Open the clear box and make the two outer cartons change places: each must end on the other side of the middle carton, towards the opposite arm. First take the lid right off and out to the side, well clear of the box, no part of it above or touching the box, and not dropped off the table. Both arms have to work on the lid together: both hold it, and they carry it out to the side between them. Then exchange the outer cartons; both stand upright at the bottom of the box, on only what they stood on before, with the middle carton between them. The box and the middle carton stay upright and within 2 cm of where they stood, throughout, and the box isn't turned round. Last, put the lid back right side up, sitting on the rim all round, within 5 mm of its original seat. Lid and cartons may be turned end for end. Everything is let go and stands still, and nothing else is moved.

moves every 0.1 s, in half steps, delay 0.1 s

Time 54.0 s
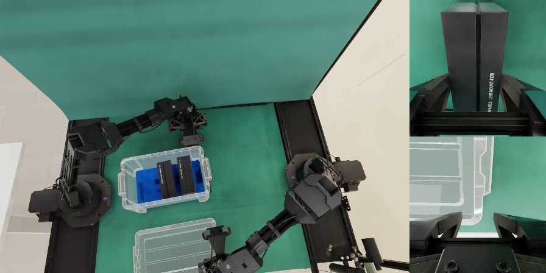C567 R509735230499600501402499482041 L480725355498600497402498480053

L488366501
L480338500503500492490
L472322497505500492490
L464322499505502494490
L459344488505502494490
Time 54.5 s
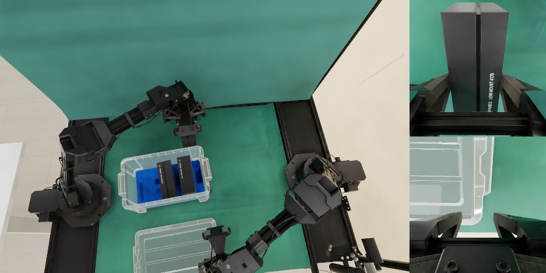C567 R509735230499600501402499482041 L478700353497600496402497480053

L454366480505500494490
L446404451505500494490
L438430426505500494490
L429462393
L425480371
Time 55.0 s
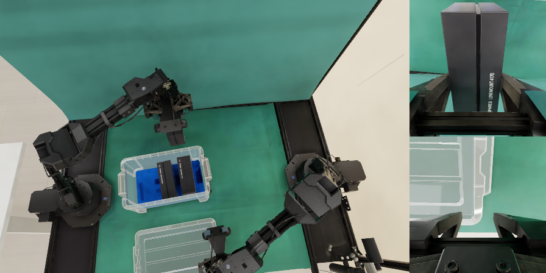C567 R509735230499600501402499482041 L467679344499600497402498479053

L422490360
L418494362
L419498368
L423502373
L435512392
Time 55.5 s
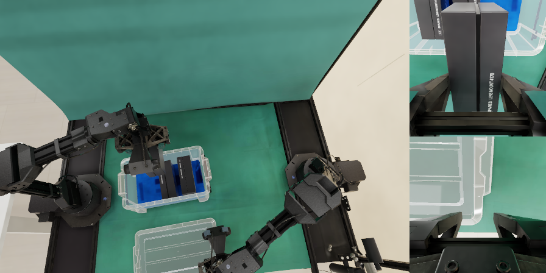C567 R509735230499600501402499482041 L451677314500600498402500479053

L446520411
L463548442
L475572466
L489604487
L496624496
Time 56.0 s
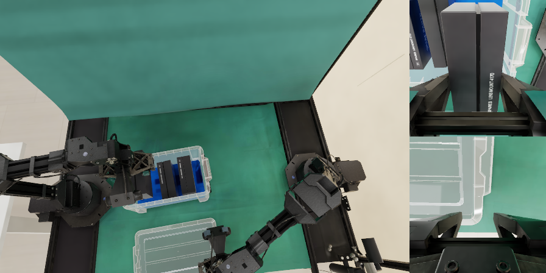C567 R509735230499600501402499482041 L441685299501600499402500480053

L498626500
L498618500
L498604500
L498594500
L496578500
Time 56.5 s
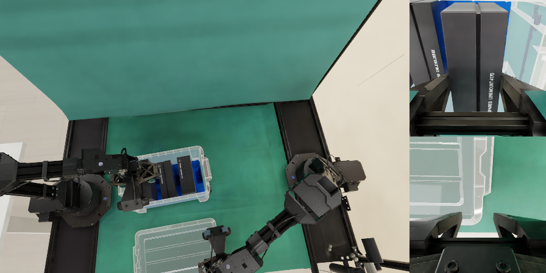C567 R509735230499600501402499482041 L441708298502600499402502480053

L496568500499502506490
L496552500
L494542499
L494530499
L494520499
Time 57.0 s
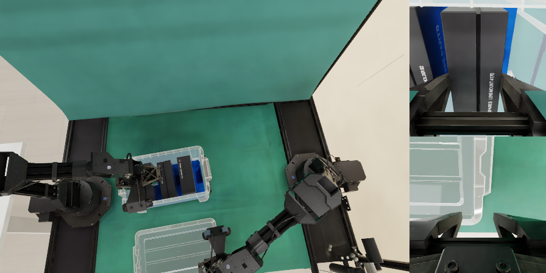C567 R509735230499600501402499482041 L441717298502600499402501480053

L492516499
L494514499
L494514499
L494514499
L494510499
L496506500
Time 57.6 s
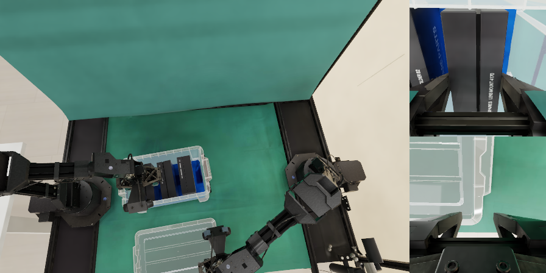C567 R509735230499600501402499482041 L441719298500600499402500480053

L498504500
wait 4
L500502498
L500506498
L502504500500500500514
L502502500500500500510
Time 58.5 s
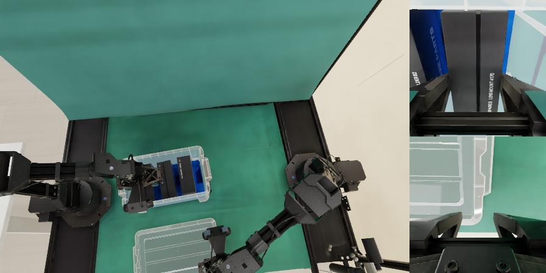C567 R509735230499600501402499482041 L440720298499600499402499480054

L502486500500500500506
L502472500
L504440500
L508414501
L508398497
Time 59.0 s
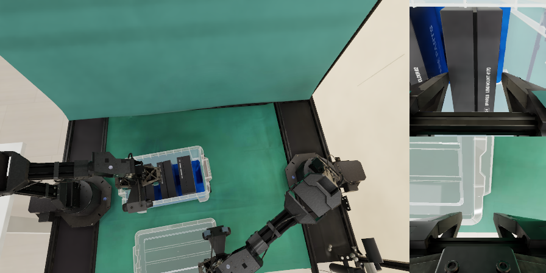C567 R509735230499600501402499482041 L440715298497600499402497480062

L507394491
L501414468
L497434447
L488460415500500496478
L481476394500500496478
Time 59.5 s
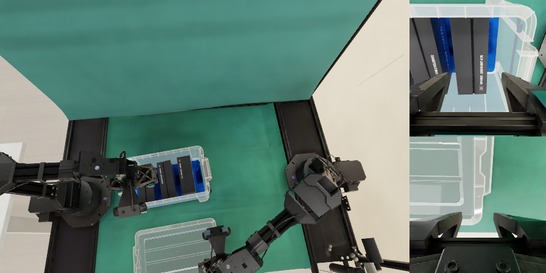C567 R509735230499600501402499482041 L440699292497600499402497481058

L477484373498502496487
L470490363
L469508371
L471522381
L479554404
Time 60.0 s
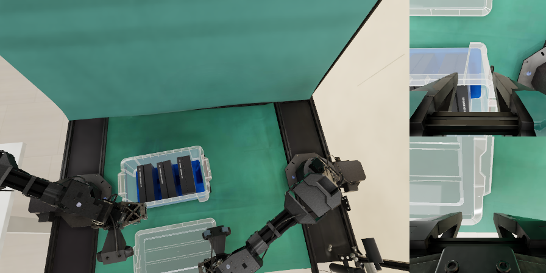C567 R509735230499600501402499482041 L434698264499600500402499482041

L485582422
L491608443
L492624453
L495618471
L495606484
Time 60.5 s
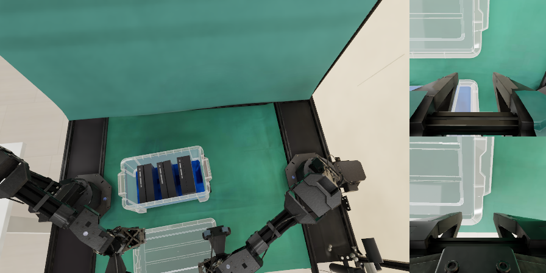C567 R509735230499600501402499482041 L431719249499600500402499482041

L499580494
L500562498
L500532500
L500514500
L498504502
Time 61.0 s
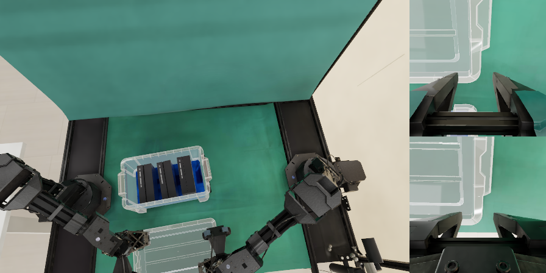C567 R509735230499600501402499482041 L431733248499600500402499482041

hold
hold
hold
hold
R502512500 L502510500
R502520500 L502522500
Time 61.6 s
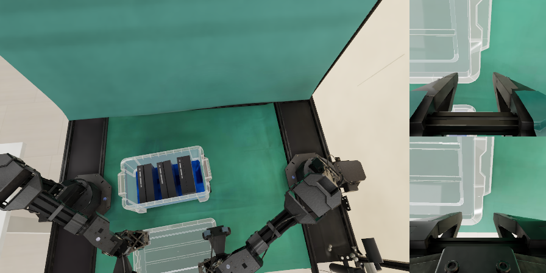C567 R509735230499600501402499482041 L431734248499600500402499481040

R504532500 L502530500
R506540503500502498500 L502532500
R508538503 L502528500
R508532503 L502524502
R508522505502500498494 L500514502502498500494
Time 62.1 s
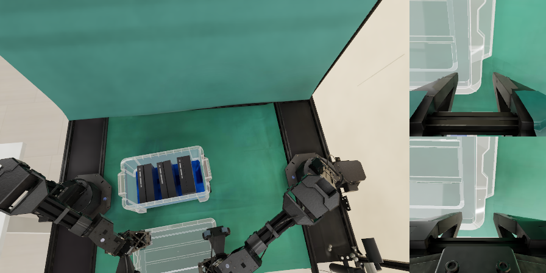C567 R508739229498600499402498483041 L431739248500600500402500481040

R508516505502500496494 L500506502502498500494
R506512505 L498504502
R506510503 L498504502
R506510503 L498504502
R504508502 L498504502
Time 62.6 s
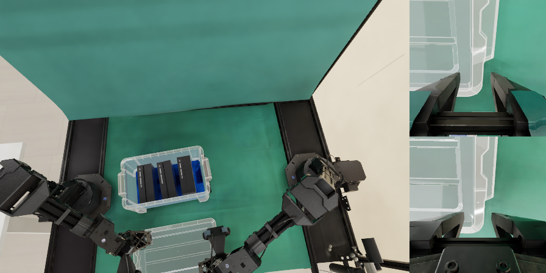C567 R508741230499600500402499483036 L432740248500600500402500480035

R504506502 L498504502
R504504502 L498504502
R504504502500500500471 L498504502500502500471
R502502502500500500471 L498504502500502500471
R502502500500500500484 L494504501502500502483
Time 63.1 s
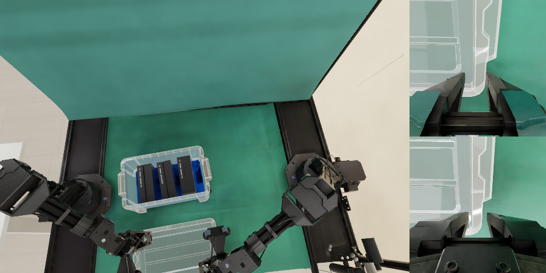C567 R509742230499600500402499483018 L432740248501600500402501481018

R500500500500500500495 L498502504502500502495
R500500500500500500495 L498500502500500502495
R500500500500500500495 L498500502500500500495
hold
hold
L498502504
L498502504
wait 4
R500486504 L497486506
R499472508 L497472508
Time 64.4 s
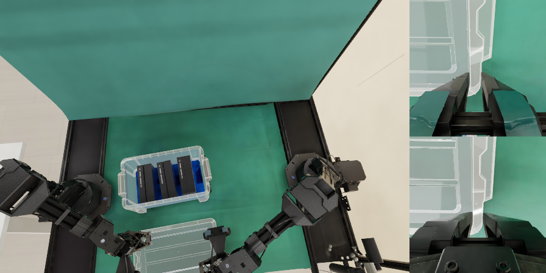C567 R509742230499600500402499483012 L431740248500600500402500481012

R499440512 L497440514
R499410514 L498414518
R499376512 L502384520
R499356514 L502366522
R498342518 L500354524
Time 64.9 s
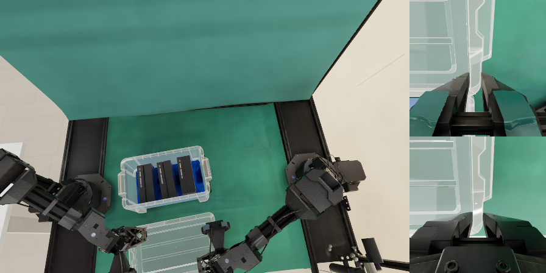C567 R508729235500600502401500483012 L430726252499600501402499481012

R496338520 L500348526
R495352530 L497362534
R493368537 L496378542
R488402563 L492412568
R484426585 L490436587
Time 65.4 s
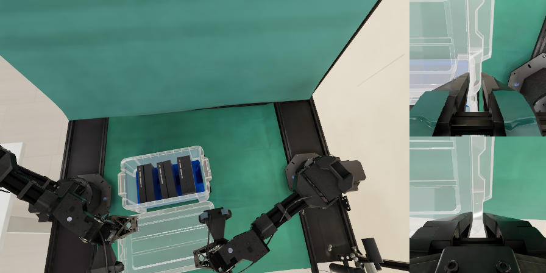C567 R507702242501600502401501483012 L429699259499600501402499481012

R480452611 L484462613
R478470629 L480480631
R476482638 L477490641
R473486640 L475492640
R477492626 L477500626
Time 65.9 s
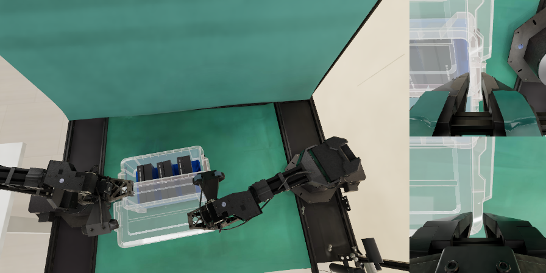C567 R503696268501600500401501483012 L424693286499600499402499482012

R479498617 L480506613
R484508593 L486514591
R487512575 L489520575
R491510553 L493520554
R492508541 L494518540
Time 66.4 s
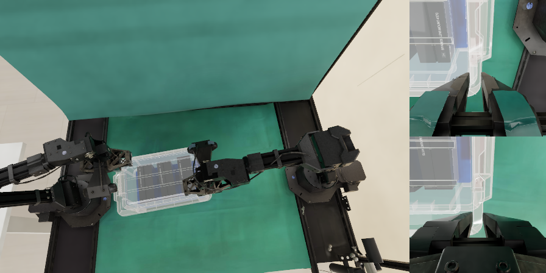C567 R499699290501600500402501483012 L420696307500600498402500481012

R496500522 L498510522
R497496510 L499504512
R498492504 L499502506
R500492502 L500500504
R500492502 L500500504
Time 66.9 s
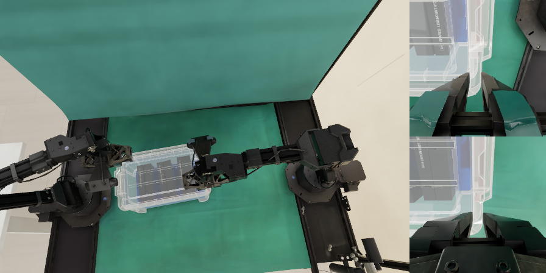C567 R498700293501600500402501482012 L420698310501600498402500481012

R498492502 L500500504
R498492502
R500492502
R498492502
R498494502
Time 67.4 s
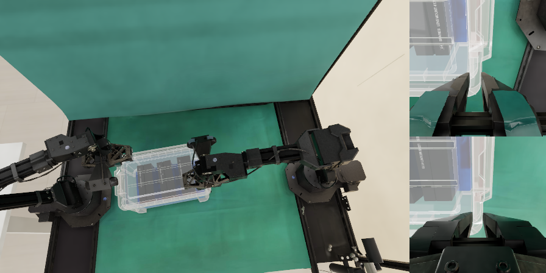C567 R498700294500600500402500483012 L420698311501600498402500481012

R498496500
R498496500
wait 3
R502500498 L504502498
R506500499 L506504499502498500490
R506504499 L506508497
R504510498 L505510494
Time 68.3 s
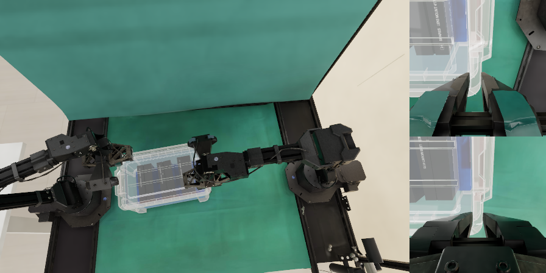C567 R498699294499600500402499483012 L420698311500600498402500481012

R504520498 L502516496
R502528496 L502524496
R502532496 L501528494
R502532496 L501530494
R502530496 L501526494
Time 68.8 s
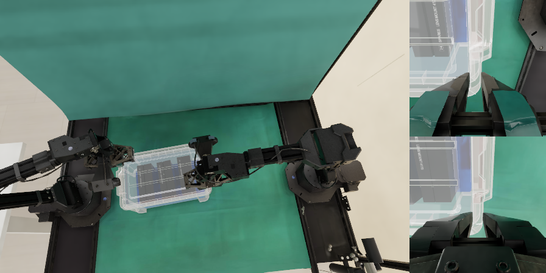C567 R499702294499600500402499483012 L420701311500600499402500481012

R502528496 L501524494
R502522496 L501518494
R502518496 L501512494
R500516496 L501508494
R502516496 L501508494
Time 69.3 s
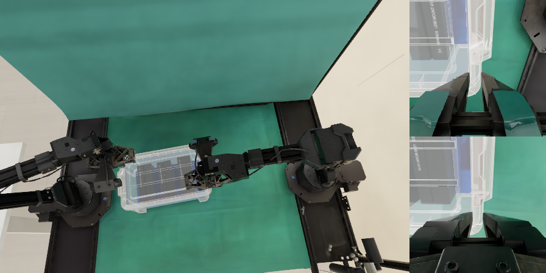C567 R499704294498600500402498483012 L420703311500600499402500481012

R502514496 L499508494
R502512498 L501506492
R502510498 L501504494
R502508498 L501502494
R502506498
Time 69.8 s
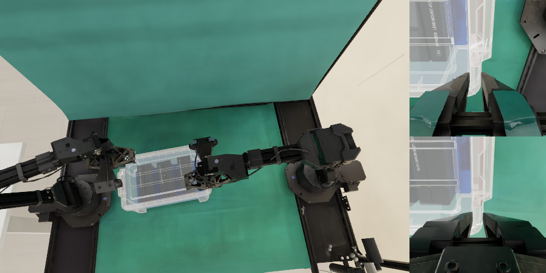C567 R498705294499600500402499483012 L420704311500600499402500480012

R502504500
hold
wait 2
R500500500500500500514 L500498498498500500514
R500498500500500500508 L500496500498500500507
R500492500500500500520 L500492500500500500520
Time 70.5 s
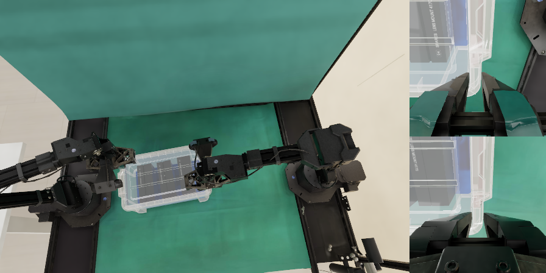C567 R499705294499600500401499483017 L420704310500600498402500480016

R500488500500500500514 L500490502500500500515
R498474500500500502509 L502476504502502500509
R494460499 L504462504
R504440500 L494440503
R512422503 L484426505
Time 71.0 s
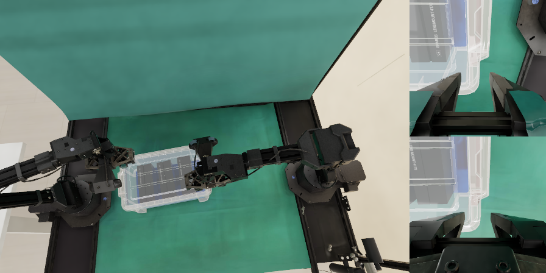C567 R500703294502600500402502483034 L420701309499600497402498480033

R535418507499500506500 L460428500
R553422509499498508500 L442436499
R555440511499500506500 L442452501
R549458510 L452462502
R529474509 L472476503
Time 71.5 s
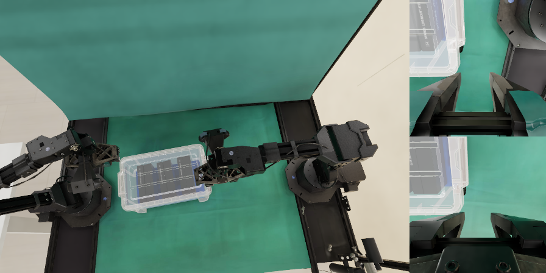C567 R508691295501600500402500483034 L411689307500600497402499481033

R514484505 L487484507
R504490504 L497490510
R502492504 L497492510
R502490504 L497492510
R502490504 L499492510
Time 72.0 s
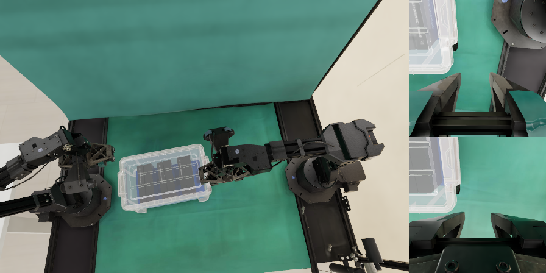C567 R511689295501600500402501483034 L408688307500600497402499481033

R502492504 L499494506
R500496502 L500496504
hold
hold
hold
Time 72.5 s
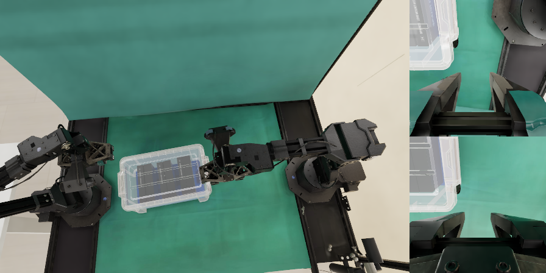C567 R511688296500600500401500483034 L408687308500600498402500481033

hold
hold
hold
hold
hold
